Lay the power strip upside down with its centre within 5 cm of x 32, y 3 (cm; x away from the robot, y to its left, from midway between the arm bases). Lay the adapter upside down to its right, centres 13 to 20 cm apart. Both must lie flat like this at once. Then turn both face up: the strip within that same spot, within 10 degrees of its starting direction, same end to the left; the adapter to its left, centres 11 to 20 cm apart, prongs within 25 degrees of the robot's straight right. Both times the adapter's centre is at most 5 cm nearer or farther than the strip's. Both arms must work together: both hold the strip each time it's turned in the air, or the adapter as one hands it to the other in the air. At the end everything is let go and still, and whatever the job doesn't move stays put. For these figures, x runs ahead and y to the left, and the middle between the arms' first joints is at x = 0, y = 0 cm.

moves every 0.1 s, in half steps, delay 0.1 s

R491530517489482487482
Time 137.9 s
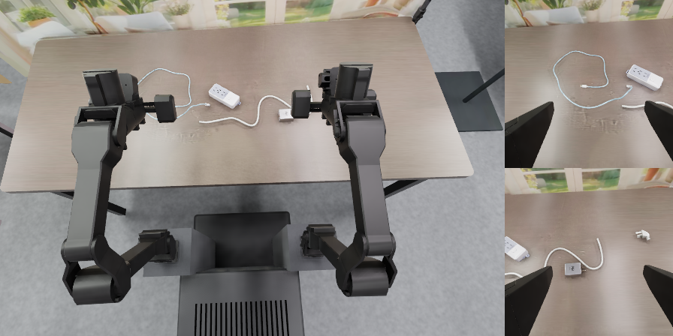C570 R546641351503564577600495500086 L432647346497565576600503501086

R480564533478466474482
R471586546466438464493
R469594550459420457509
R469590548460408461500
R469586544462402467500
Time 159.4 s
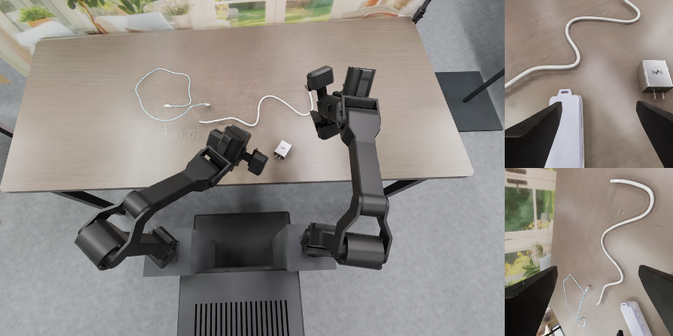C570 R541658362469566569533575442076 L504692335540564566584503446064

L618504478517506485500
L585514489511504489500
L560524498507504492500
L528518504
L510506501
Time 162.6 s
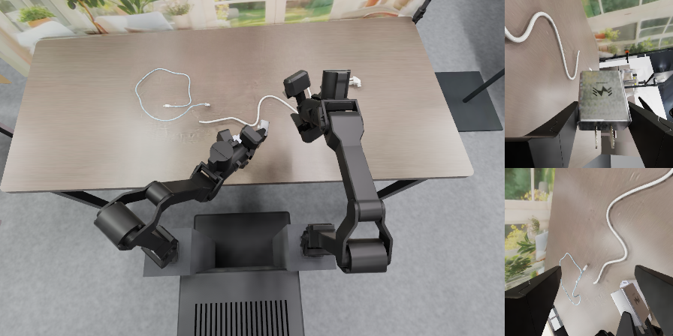C570 R520658356456566561544575450069 L508676340566514574511401509039

R398498467500464498500 L435454508462502413490
R410498472500472500500 L435456506465508424490
R431498481500480502500 L441460506474510442490
R445500484500486504500 L448464505481510457490
R472500492500494502500 L472480502491504479490
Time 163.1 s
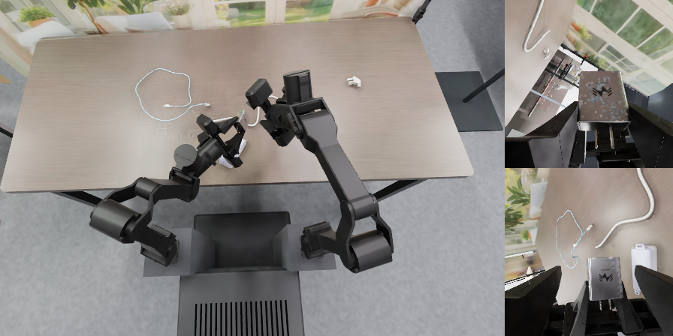C570 R499658350443566549554575462069 L493664343570491571454419535039

R488500497 L490492501496500494490
hold
hold
hold
hold
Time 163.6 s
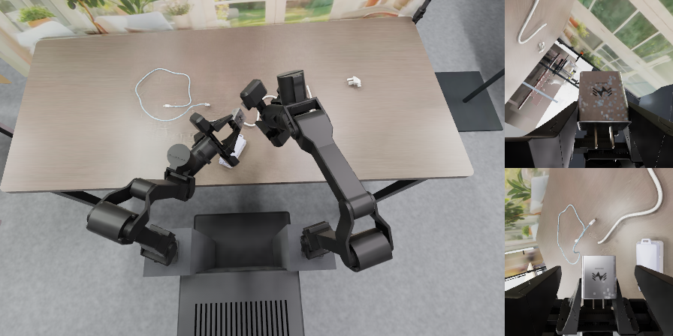C570 R498658349442566549554575462069 L491663343570490571451421537039

R481518509498498502500
R461532515500498506500
R459534515500498506500
R465530514498498504500
R481514509498498502460
R494506504500500502460
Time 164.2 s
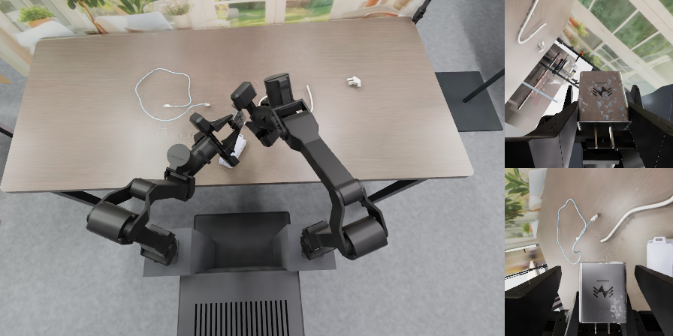C570 R490665352439564546553576463054 L491663343570490571451421537039

R500498500500500500470
R500500500500500500486
R500498502502500500487
R500500500500500500487
R500500500500500500487
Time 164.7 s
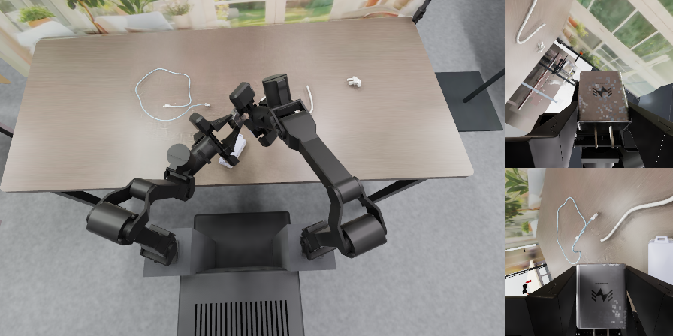C570 R490665353439564547552577463038 L491662343570490571451421537039

L500502500500502500530
L500500500500500500530
L500500500500500500524
hold
R515486489 L460520497498490502500
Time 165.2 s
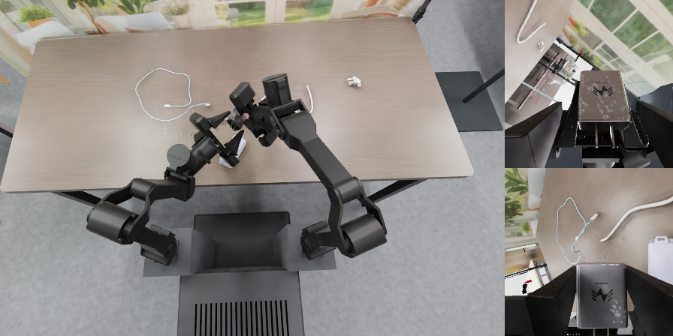C570 R490665353439564547552577463038 L491662343570490571451421537068

R528472478500500498490 L420538497494480504500
R480500473511478483490 L381530504505466520500
R424534471522456469490 L367508511520456537500
R400550471531436458490 L359496517522452558500
R407546476533430456490 L359492517516452567500
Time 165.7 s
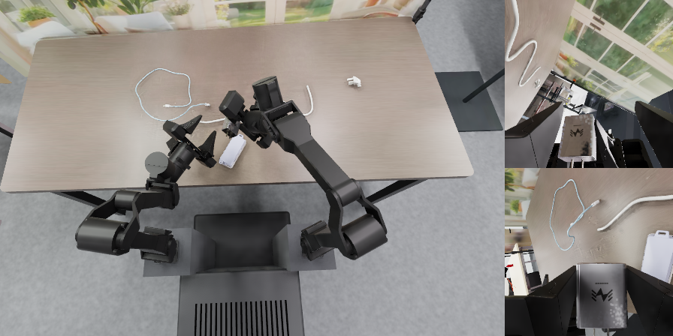C570 R480668346440570539571569487038 L464666345548495588463408515068

R415540480535426458490 L359494509507454577500
R421540481535426460490 L358498501501454582500
R425540483535424462490 L359502487492452586500
R425538483534422464490 L361510475484448587500
R427540483534420466490 L364516461472450588500
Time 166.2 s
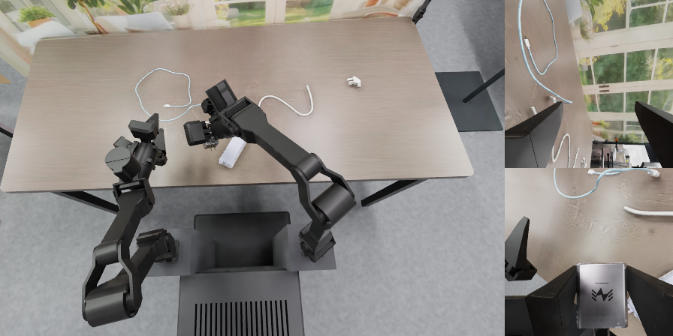C570 R460679340445581521575536556038 L430669344504519598527405517068

R427540481532418468490 L365520453464452588500
R425542481532418472490 L367522445453458581500
R423544481530416474490 L372526440445464575500
R423554483528420478490 L372526434442470562500
R423562483523426479490 L374530430438474554500
